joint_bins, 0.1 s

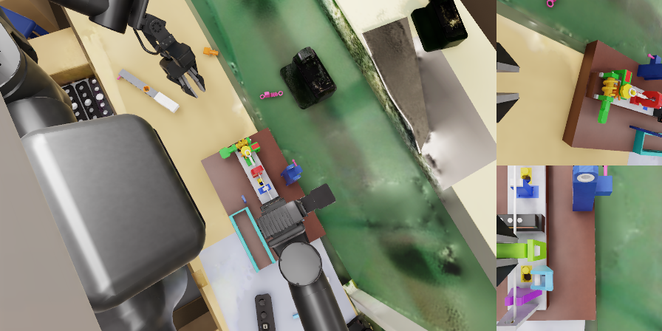R joints -50 -48 90 -126 -132 7 -80, 273 -101 150, 10 -1 -99, -3 -100 0, 16. L joints -86 98 -134 -113 28 -5 -32, 238 334 151, 16 -59 -79, -97 -26 0, 22. Camera 192 -67 973, 8 16 -98, 88 -48 0

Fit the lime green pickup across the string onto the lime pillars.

129 127 130 126 135 125 128 1 128 128 128 128 128 128 128 52
